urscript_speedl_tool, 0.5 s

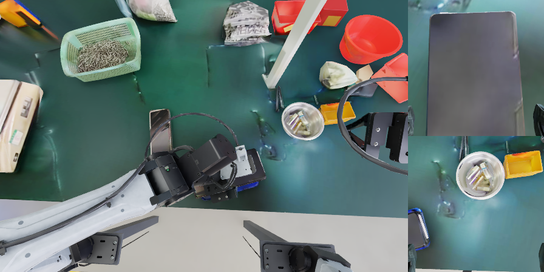R 302 311 113, -1 88 47, 100 1 0, 98. L 55 516 74, 54 83 15, 25 1 -97, 97. Camera 619, -2 95 32, 100 2 0

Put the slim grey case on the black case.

speedl(in_tool([0.000, 0.000, 0.000, 0.00, 0.00, 0.00]), a=5) # right
rq_move(0) # right
speedl(in_tool([-0.033, -0.066, -0.061, 0.26, 0.01, -0.41]), a=5) # left
rq_move(0) # left
